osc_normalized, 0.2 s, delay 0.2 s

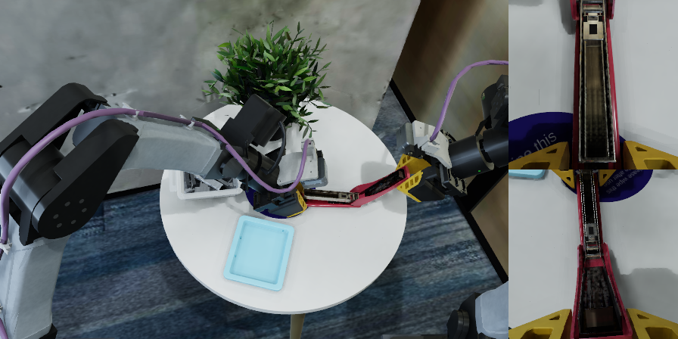R 267 -256 86, 9 68 -73, 99 -12 2, 26. L 275 -94 13, -4 -70 -71, -100 5 0, 27. Camera -116 3 718, 54 -2 -84, -1 -100 1

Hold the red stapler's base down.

[0.004, -0.003, 0.002, 0.008, 0.003, -0.013, 0.49, -0.007, -0.007, -0.004, 0.000, 0.000, 0.000, 0.54]
